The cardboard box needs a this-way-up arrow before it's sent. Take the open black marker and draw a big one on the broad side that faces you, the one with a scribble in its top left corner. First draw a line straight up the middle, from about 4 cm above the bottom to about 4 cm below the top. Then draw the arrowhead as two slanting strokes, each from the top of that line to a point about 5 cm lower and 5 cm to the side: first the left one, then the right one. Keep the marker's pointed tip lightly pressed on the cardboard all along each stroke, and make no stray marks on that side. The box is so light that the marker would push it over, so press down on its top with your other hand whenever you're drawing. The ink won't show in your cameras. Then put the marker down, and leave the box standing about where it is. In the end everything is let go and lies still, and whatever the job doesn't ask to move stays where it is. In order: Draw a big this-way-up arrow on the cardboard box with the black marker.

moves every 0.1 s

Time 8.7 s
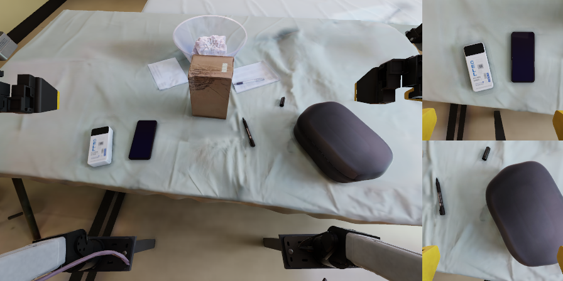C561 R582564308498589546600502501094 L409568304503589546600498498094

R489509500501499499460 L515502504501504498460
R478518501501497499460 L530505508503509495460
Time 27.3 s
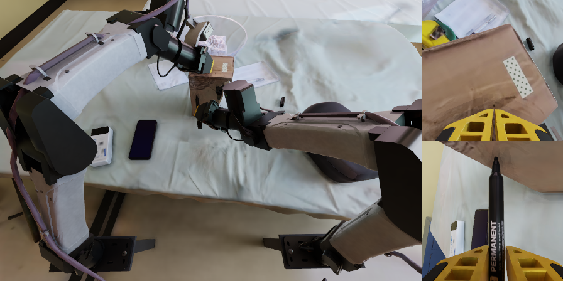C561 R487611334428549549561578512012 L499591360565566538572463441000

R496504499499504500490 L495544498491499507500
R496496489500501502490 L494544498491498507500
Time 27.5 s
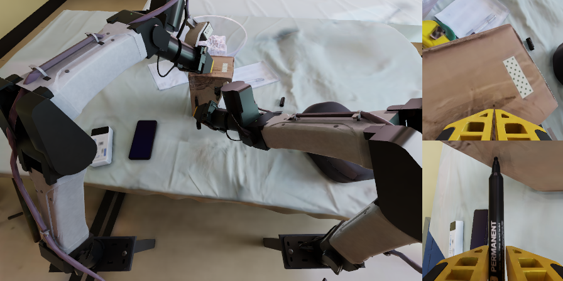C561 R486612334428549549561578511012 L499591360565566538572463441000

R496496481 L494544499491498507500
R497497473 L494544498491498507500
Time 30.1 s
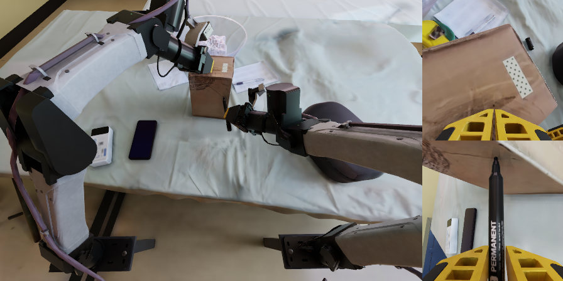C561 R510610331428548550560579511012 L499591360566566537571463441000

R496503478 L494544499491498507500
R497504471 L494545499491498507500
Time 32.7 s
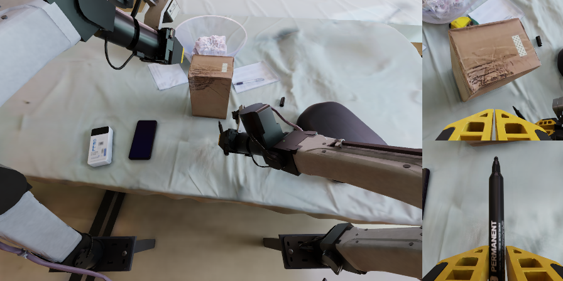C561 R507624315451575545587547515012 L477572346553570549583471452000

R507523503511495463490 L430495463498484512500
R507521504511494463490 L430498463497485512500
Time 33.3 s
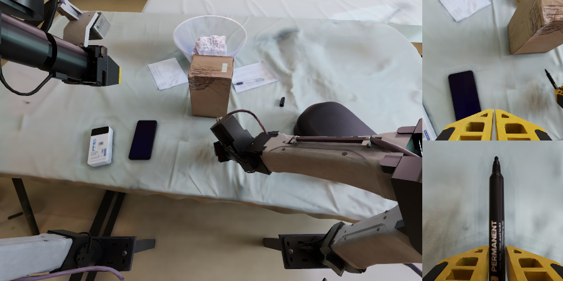C561 R508635315480585549596505529012 L445571326528580552595483475000

R512526494502500491490 L434496461496489511500
R510517495500501494490 L434495462496490511500
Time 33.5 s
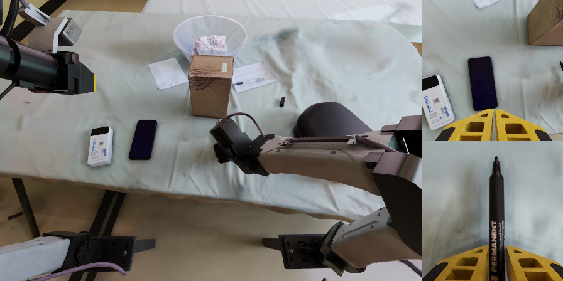C561 R508639315483584551596502529012 L431569317518584552598488486000

R506508499499501497490 L435493461495491511500
R505505499 L445491467496493510500
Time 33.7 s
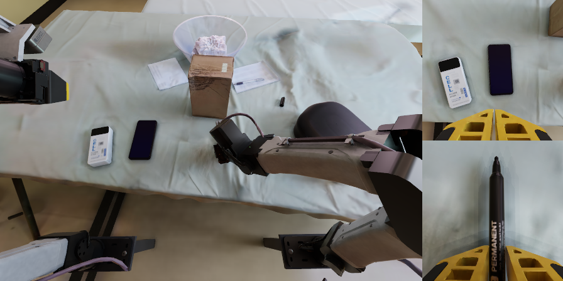C561 R508639315483584551596502529012 L420569310510587549600492494000

R504505499 L455488474498495508500
R503504498 L469487484500499507500
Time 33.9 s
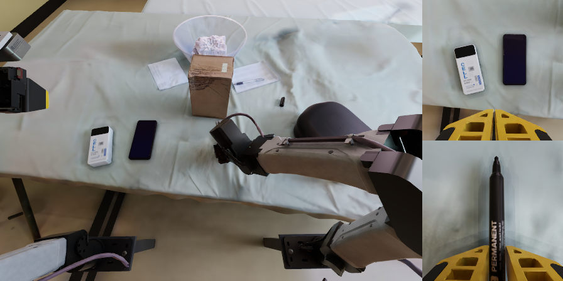C561 R508639315483584551596502529012 L413569305505588546600495499000

R503504498 L479486490502501506500
R503504499 L492493498501503503500
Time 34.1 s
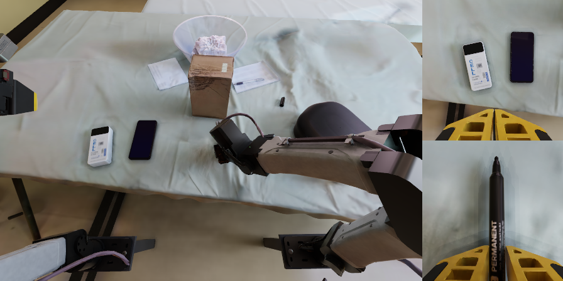C561 R508639315483585551596502529012 L410568303503589546600497500000

R503504499 L499499504499503500500
R503504499 L501499505
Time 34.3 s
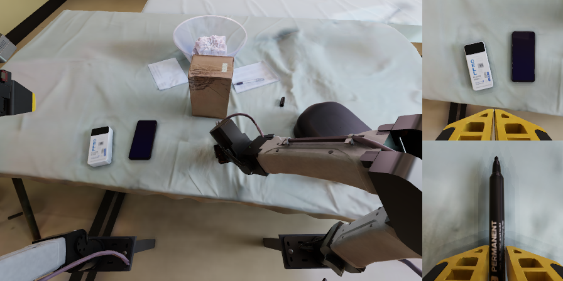C561 R508639315483585551596501529012 L410568303502589546600498499000

R503504499 L501499505
R503504499 L500499504
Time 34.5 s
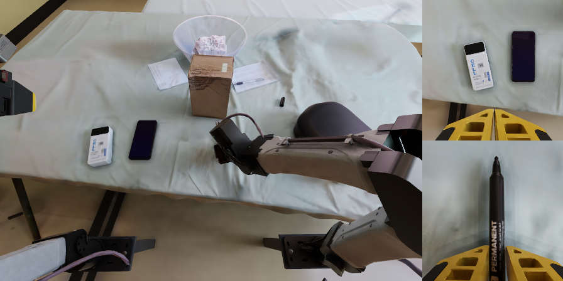C561 R508639315483585551596501529012 L409568303502589546600498499000

R503504499 L500499504
R503503499 L500499504
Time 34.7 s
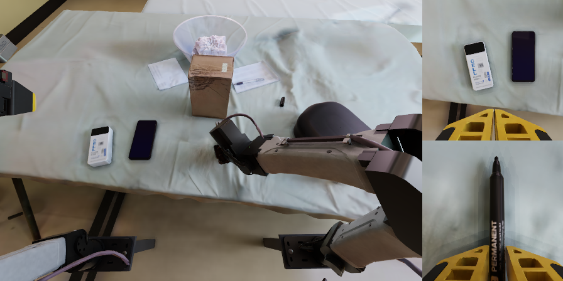C561 R509640315484585550596501529012 L409568303502589546600498499000

R503502499 L500499504
R502501499 L500499504
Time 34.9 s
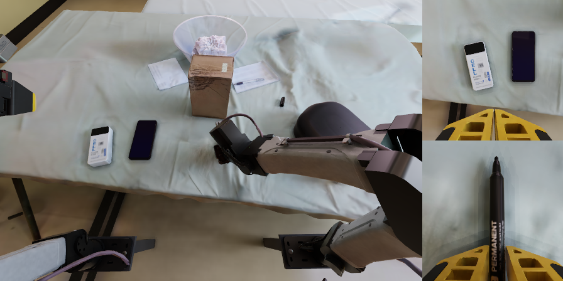C561 R509640315484585550596501529012 L409568303502589546600498499000

R503501499 L500499504
R502501499 L500498504
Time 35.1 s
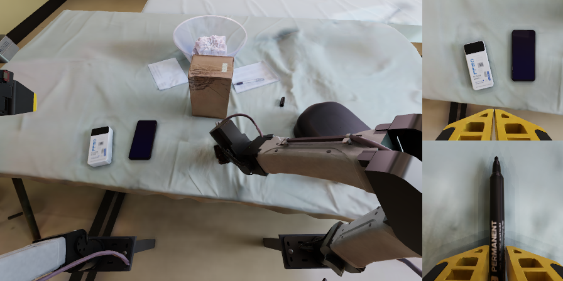C561 R509640315484585550596501529012 L409568304503589545600498498000

R502501500 L501497503
R502501500 L501498502
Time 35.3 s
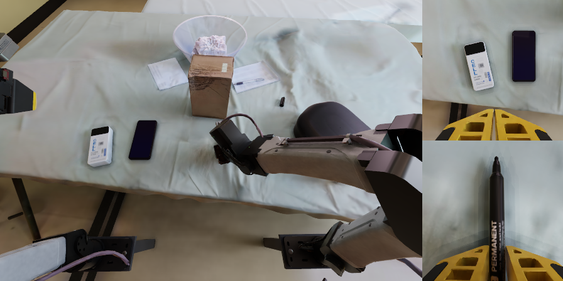C561 R509640315484585550596501529012 L409568304503589545600498498000

R502501500
R502501500
R502501500
R502501500
R502501500501501499540 L501499500501500499540
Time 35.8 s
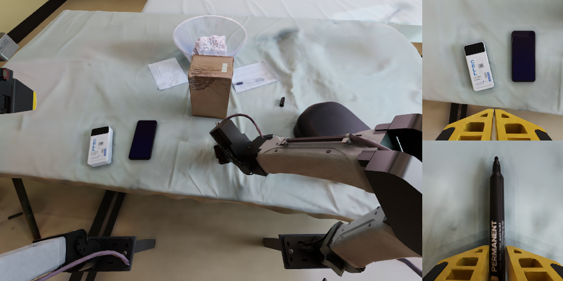C561 R509640315484585550596501529018 L409568304503589545600498498008

R502501499501501499540 L501499500501500499540
R502501499500501499536 L501499500501500500540
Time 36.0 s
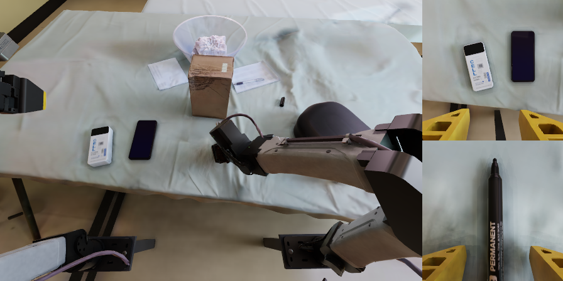C561 R509640315485585551596500529050 L409568304503589545600498498039

R501501499500500500510 L500499500501500500540
L500499500501500500540
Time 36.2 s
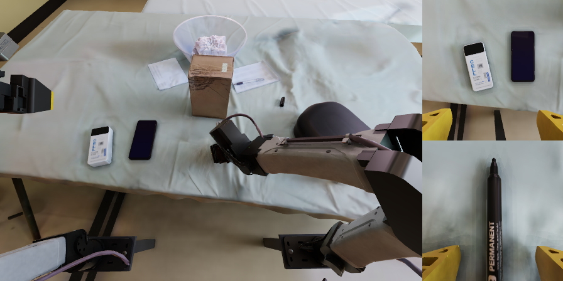C561 R509640315485585551596500528060 L409568304503589545600498498076

L501499500501500500526
L501499500500500500511
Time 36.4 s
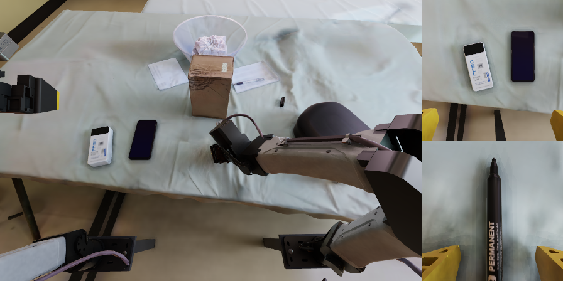C561 R509640315485585551596500528060 L409568304503589545600498498092

hold
R500501498
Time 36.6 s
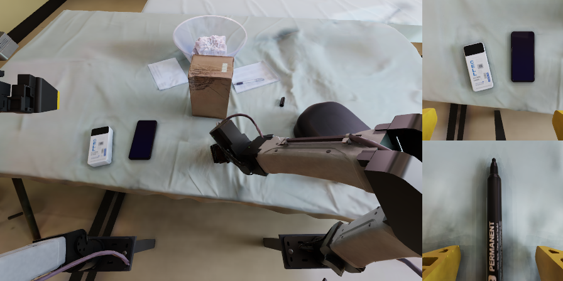C561 R509640315485585551596500528060 L409568304503589546600498498093

R500501498
R500501498
R500501498
R500501498
R500480499501501501500
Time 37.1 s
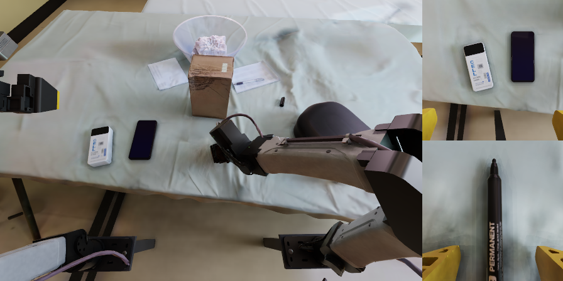C561 R509640315486585550596499529060 L409568304503589546600498498093

R500458501503501503500
R510434502503505504500
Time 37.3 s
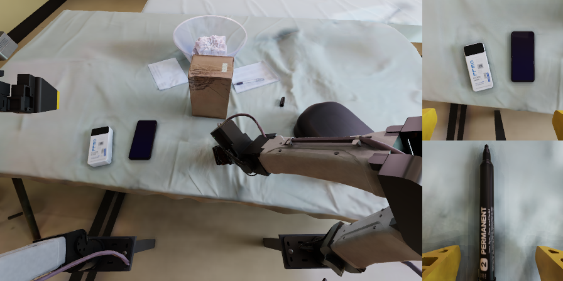C561 R512637313489587547596497529060 L409568304503589546600498498093

R516415507505508506500
R531416507505509507500
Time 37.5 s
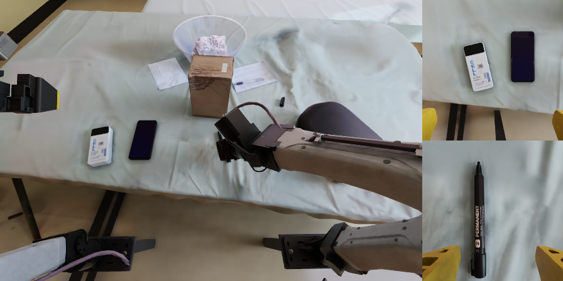C561 R514629312490588547596497527060 L409568304503589546600498498093

R543426504504509506500
R555442498502508504500
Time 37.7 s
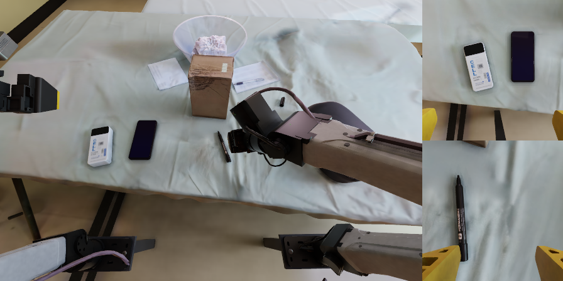C561 R525615312493587548598498518060 L409568304503589546600498498093

R557451495502506504500
R549458496502504504500
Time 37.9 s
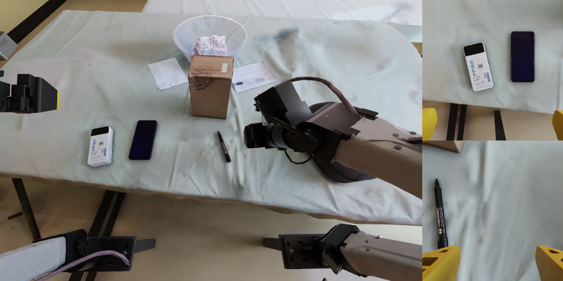C561 R536609312496587549599498512060 L409568304503589546600498498093

R541464496502501504500
R525473497502499503500
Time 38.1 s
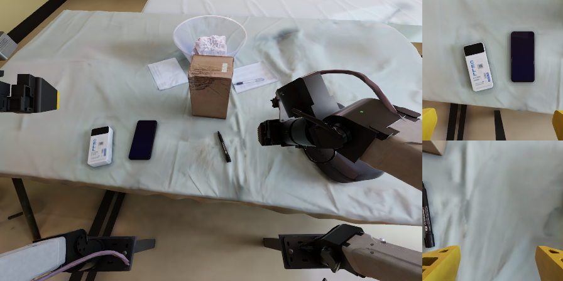C561 R544605311497588548600498509060 L409568304503589546600498498093

R513475498503498504500
R502486500501497503500
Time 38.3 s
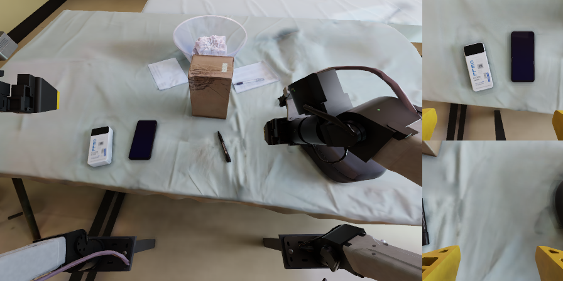C561 R546604311497588548600498509060 L409568304503589546600498498093

R499495502499498501500
R497496503
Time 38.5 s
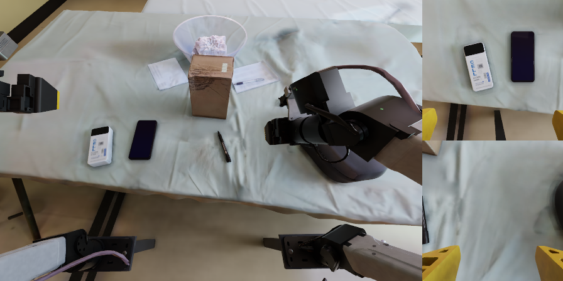C561 R547604311497588547599498510060 L409568304503589546600498498093

R497496503
R498493502
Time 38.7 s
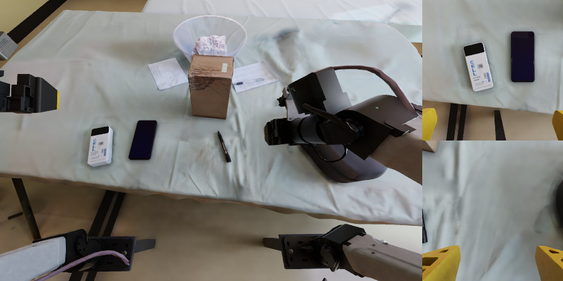C561 R547605311497589546599498511060 L409568304503589546600498498093

R498492502
R497491502
R497491502
R497491502
R498492502
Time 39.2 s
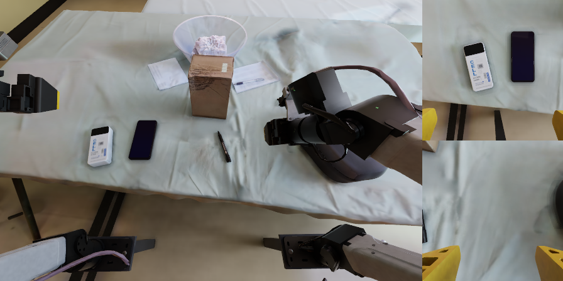C561 R547604311497589546599497511060 L409568304503589546600498498093

R497492502
R498493502
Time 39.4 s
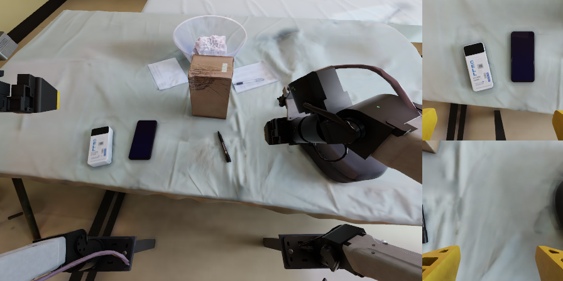C561 R547604311497588547599498511060 L409568304503589546600498498093

R498494502
R498494501
R498494501
R498494501
R498494501
R498494501
R498494501
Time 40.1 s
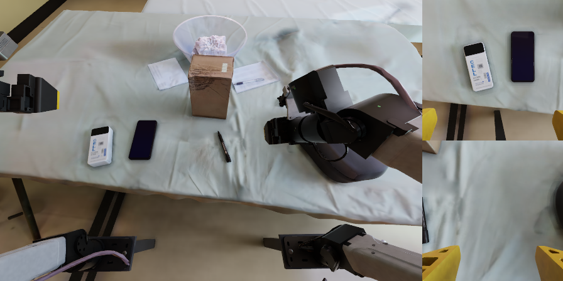C561 R546604311497588547599498511060 L409568304503589546600498498093

R498495501
R499496501
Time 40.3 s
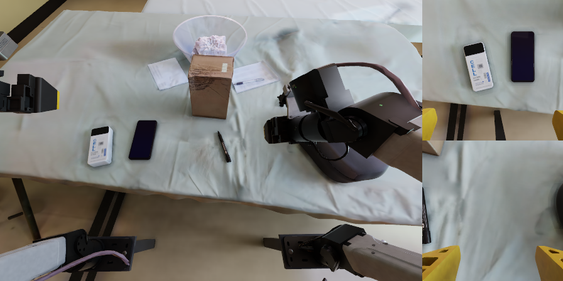C561 R546603311496588547599499511060 L409568304503589546600498498093

R500498500
hold
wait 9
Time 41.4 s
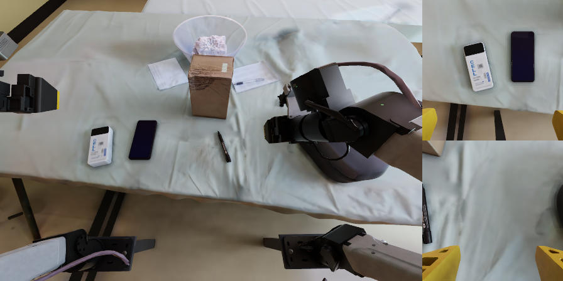C561 R546603311495588547599499511060 L409568304503589546600498498093

hold
hold
